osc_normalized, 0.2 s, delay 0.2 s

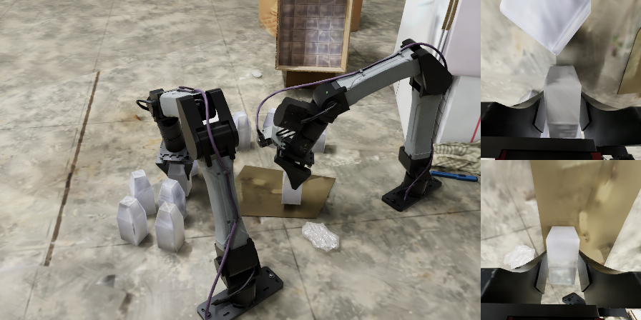R 170 8 94, 27 31 -91, 74 -68 -1, 48. L 395 235 74, 19 -24 -95, -72 -70 4, 49. Camera -499 677 836, 65 -48 -59, -59 -81 0

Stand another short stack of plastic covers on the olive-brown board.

[-0.001, -0.002, -0.006, 0.000, 0.000, 0.000, 0.71, -0.003, -0.001, -0.005, 0.005, -0.001, 0.000, 0.87]
